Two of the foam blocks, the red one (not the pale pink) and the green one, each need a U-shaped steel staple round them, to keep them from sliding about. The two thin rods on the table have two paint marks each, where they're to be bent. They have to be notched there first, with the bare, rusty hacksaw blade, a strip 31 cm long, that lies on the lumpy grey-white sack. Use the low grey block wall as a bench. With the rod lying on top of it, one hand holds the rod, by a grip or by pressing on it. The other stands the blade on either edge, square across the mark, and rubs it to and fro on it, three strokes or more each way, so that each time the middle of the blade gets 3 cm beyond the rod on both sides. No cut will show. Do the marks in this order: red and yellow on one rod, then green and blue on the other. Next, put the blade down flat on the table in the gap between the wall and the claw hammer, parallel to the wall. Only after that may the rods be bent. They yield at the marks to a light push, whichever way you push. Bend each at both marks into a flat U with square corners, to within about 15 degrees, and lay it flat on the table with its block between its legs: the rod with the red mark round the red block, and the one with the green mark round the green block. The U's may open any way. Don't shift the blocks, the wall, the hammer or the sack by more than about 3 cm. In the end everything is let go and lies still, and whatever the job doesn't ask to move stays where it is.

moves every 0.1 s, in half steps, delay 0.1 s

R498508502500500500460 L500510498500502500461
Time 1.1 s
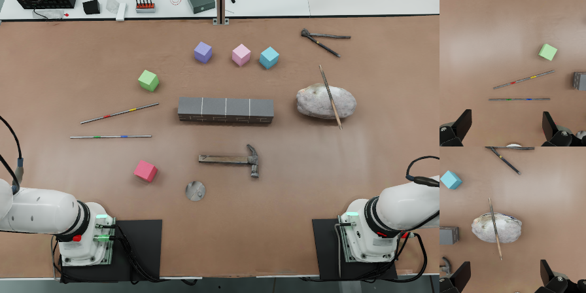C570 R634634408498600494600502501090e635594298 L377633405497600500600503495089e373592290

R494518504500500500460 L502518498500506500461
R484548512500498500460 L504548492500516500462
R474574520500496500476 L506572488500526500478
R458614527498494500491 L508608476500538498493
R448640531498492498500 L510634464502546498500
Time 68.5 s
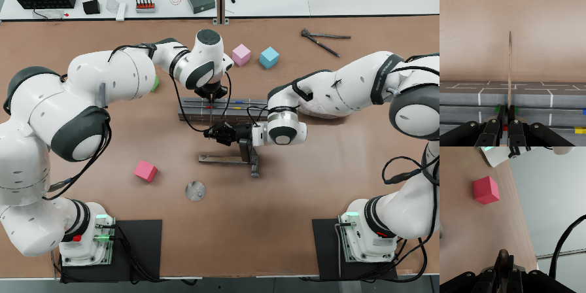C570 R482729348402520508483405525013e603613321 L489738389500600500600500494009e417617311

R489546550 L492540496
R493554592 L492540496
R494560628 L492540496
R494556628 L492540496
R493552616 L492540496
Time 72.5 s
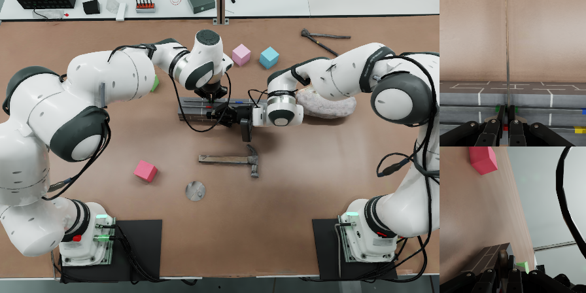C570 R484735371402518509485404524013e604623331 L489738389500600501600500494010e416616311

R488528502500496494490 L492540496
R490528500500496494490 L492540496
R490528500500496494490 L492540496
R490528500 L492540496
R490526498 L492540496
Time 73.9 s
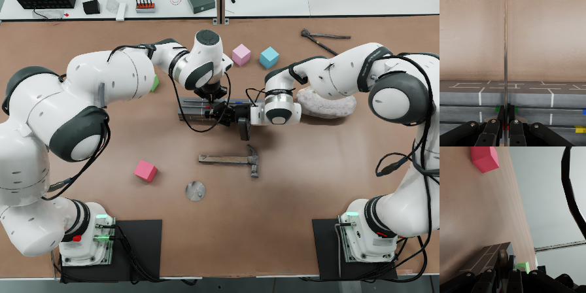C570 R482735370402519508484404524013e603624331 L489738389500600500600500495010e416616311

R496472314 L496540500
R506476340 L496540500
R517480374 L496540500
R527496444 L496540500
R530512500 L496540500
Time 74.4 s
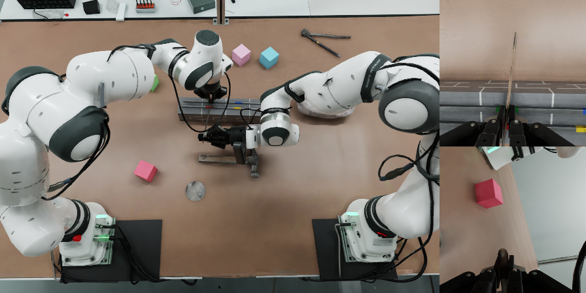C570 R477732344402520505482405524013e601618325 L488738389500600500600500495010e416616311

R531524564502506500490 L496540500
R531534606502506500490 L496540500
R528538642500506500490 L496540500
R524538658498506502490 L496540500
R518534636498506502490 L496540500
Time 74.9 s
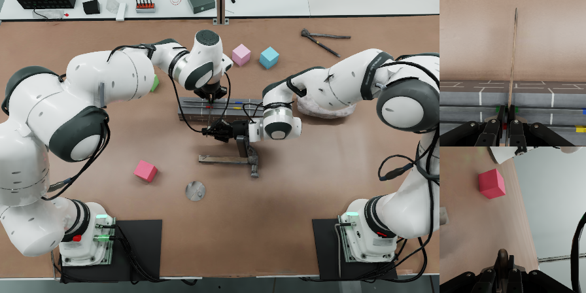C570 R481734355402520505481404522013e602619327 L488738389500600500600500495010e416616311

R513532606498506502490 L496540500
R505516544 L494540500
R502500492 L494540500
R501488432 L494540500
R497478388 L494540500
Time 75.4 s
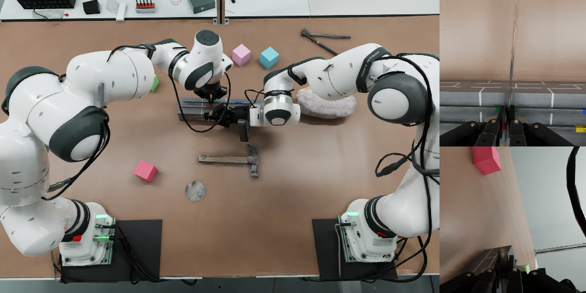C570 R481736370402519507483404523013e603624332 L489738389500600500600500495010e416616311

R500472352 L494540500
R506472330 L494540500
R512460350 L494540500
R519450380 L494540500
R525446430 L494540500
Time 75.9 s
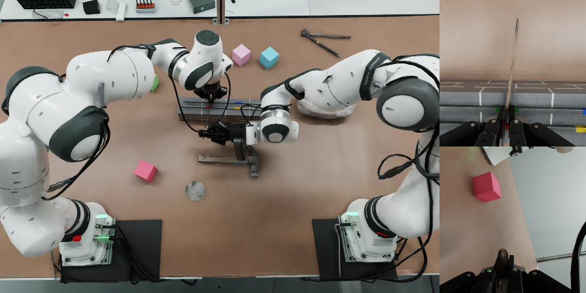C570 R477732347402519505483405525013e602619326 L488738389500600500600500495010e416616311

R528442472504504498490 L494540500
R528452498506506498490 L494520500500500500540
R524464506504508498490 L494500500500500500540
R522476504502508498490 L494488500500500500540
R522482502502506498490 L496476500500500500534
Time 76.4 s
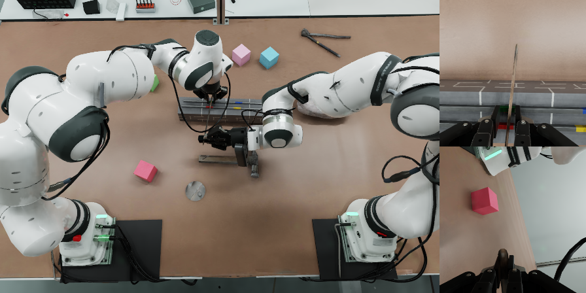C570 R478726341402520504482405524013e603613320 L488738388500600500600500495029e416616310

R524486500502506500490 L500476500500500500521
R526484500502506500490 L504480502500500500509
R534484504 L516490502
R540482508 L526500502
R554482513 L544504505
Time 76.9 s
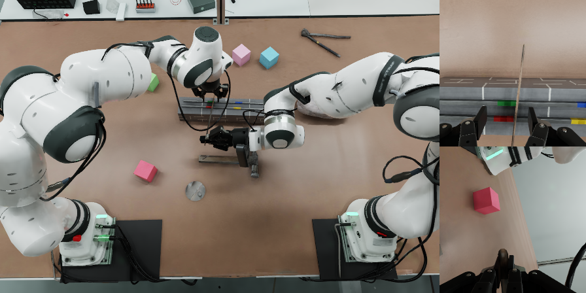C570 R480726341402521505481405525013e604612319 L489735388501600500600499494056e415614310

R562480513 L560504507
R576478513 L578506513
R584478513 L590512517
R590478511 L598518519
R592478511 L600522521
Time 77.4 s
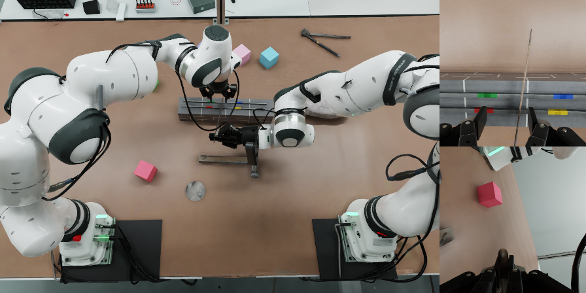C570 R489727344403522508481405525013e608609318 L498732385501600499600499494056e418617310

R586478507 L596532523
R578480505 L588538523
R566484501 L576538525
R556486499 L564536523
R542486496 L550530523
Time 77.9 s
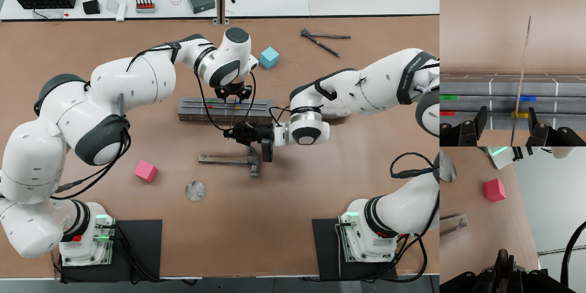C570 R502727347403522508481405525013e613606316 L511735385501600498600499494056e425626312

R532486496 L540524520
R522482494 L528520520
R516480494 L520516518
R514480494 L516516516
R512478494 L512516514
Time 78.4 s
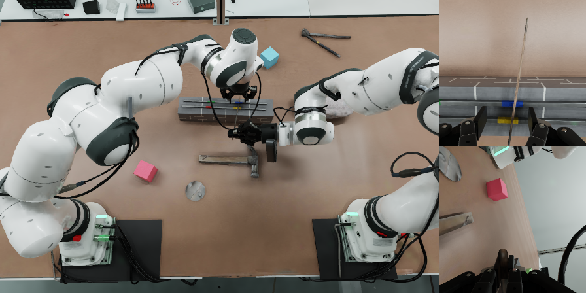C570 R505728347403522508481405525013e614605316 L516736386501600498600499494056e428631314

R512478494 L512516514
R512482496 L512516514
R510486498 L512514514
R506492498 L510510512
L504504510
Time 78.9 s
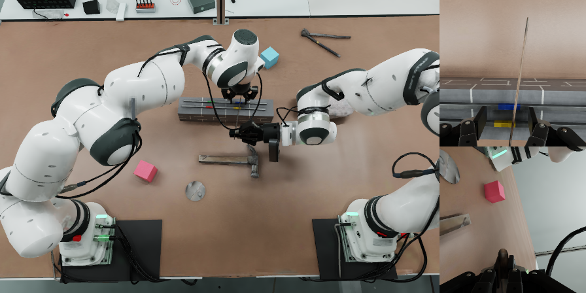C570 R507726347402520507482405524013e615604315 L517738387501600498600499495056e429633314

L500498508
R498504500 L494494508
R496504500 L492494504
R496504502 L494496502
R496504502 L494498498
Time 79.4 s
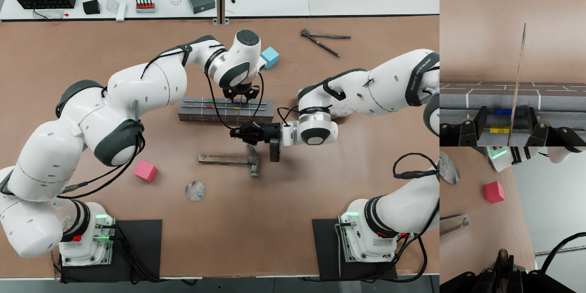C570 R507725347402520507482404524013e615604314 L518738388500600500600500495056e430635315

R496504502 L496498496
R496504502 L496498496
R496504502 L496498496
R496504502 L496498496
R496504502 L496498496
R496504502 L496498498
R496504502 L496498498
R496504502 L496498498
R496502502 L496498498
R496502502 L496498498
hold
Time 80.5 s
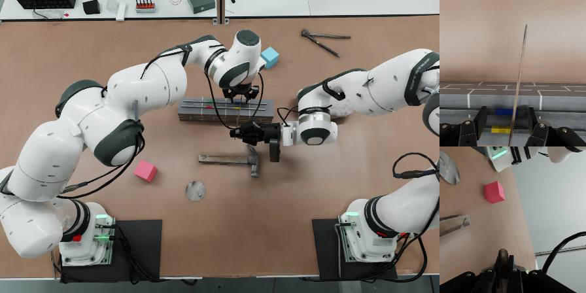C570 R507725347402520507482405524013e615604314 L517738388500600500600500495056e430635315

hold
hold
hold
hold
hold
R506500496 L502500502500500500460
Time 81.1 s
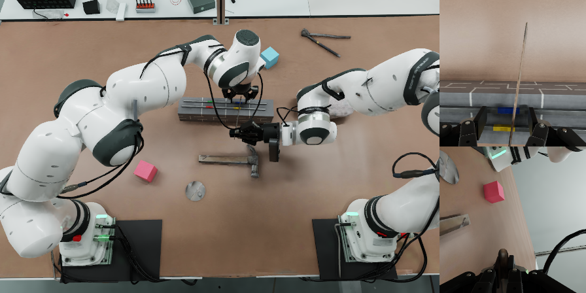C570 R507726347402520507483405524013e615604315 L517738388500600500600500495056e429634314

R510500492 L502500502500500500460
R514506490502498500490 L502506500500500500460
R516512486 L500510500500500500469
R518520488 L500518498500500500485
R518530490 L498524498500500500494
